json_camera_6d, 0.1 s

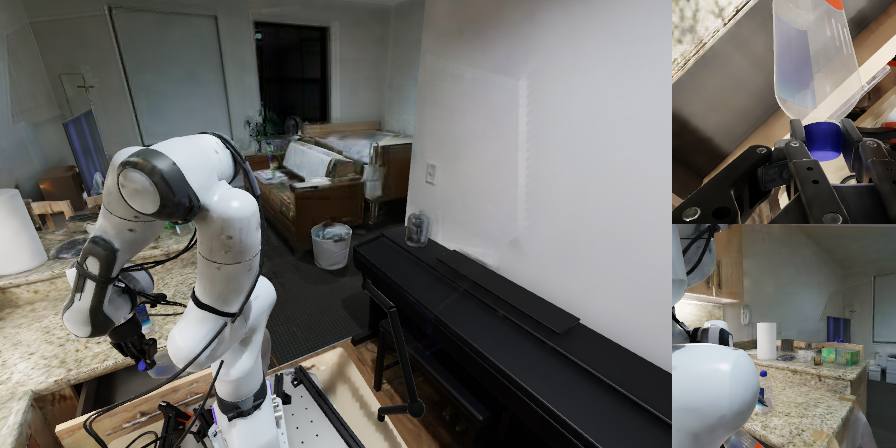R -531 389 867, 16 89 43, 96 -3 -28, 31. Camera 757, 0 -91 -41
{"arm": {"position": [-0.531, 0.389, 0.867], "rotation": [0.233, -0.459, 0.857, 0.960, -0.032, -0.278], "gripper": 0.031}}

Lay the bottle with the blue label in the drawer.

{"arm": {"position": [-0.526, 0.421, 0.896], "rotation": [0.233, -0.574, 0.785, 0.946, -0.052, -0.319], "gripper": 0.000}}
